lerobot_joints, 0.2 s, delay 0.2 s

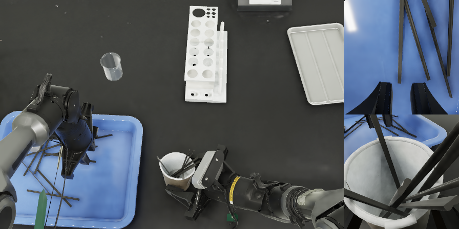R joints 31 119 -43 -44 -51 18, 311 22 44, 37 83 -41, 91 -41 -2, 54. L joints -10 113 -74 -1 58 -92, 358 224 43, 1 -1 -100, 99 -14 1, 16. Camera 5 -3 862, 48 5 -87, 4 -100 -4
{"right_j1.pos": 30.7, "right_j2.pos": 118.6, "right_j3.pos": -42.6, "right_j4.pos": -43.8, "right_j5.pos": -50.6, "right_j6.pos": 18.1, "right_grip.pos": 56, "left_j1.pos": -10.0, "left_j2.pos": 112.8, "left_j3.pos": -74.2, "left_j4.pos": -0.9, "left_j5.pos": 57.9, "left_j6.pos": -91.6, "left_grip.pos": 17}

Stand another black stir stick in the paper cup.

{"right_j1.pos": 30.7, "right_j2.pos": 118.6, "right_j3.pos": -42.6, "right_j4.pos": -43.8, "right_j5.pos": -50.6, "right_j6.pos": 18.1, "right_grip.pos": 55, "left_j1.pos": -10.0, "left_j2.pos": 115.4, "left_j3.pos": -71.5, "left_j4.pos": -0.6, "left_j5.pos": 52.9, "left_j6.pos": -90.4, "left_grip.pos": 18}
